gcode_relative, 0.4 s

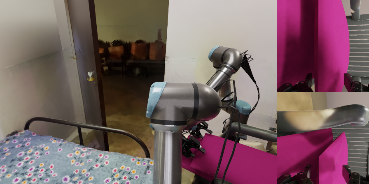R 141 -145 98, -93 17 -34, -34 1 94, 66. L 137 49 99, -94 -4 -35, -35 0 94, 66. Camera 40 801 770, 52 -76 -40, -83 -56 0

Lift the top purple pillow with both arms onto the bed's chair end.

T1 G91 G1 X-1.5 Y0.5 Z-0.4 A0.0 B0.0 C0.0 S65.6
T2 G91 G1 X-1.9 Y0.0 Z-0.2
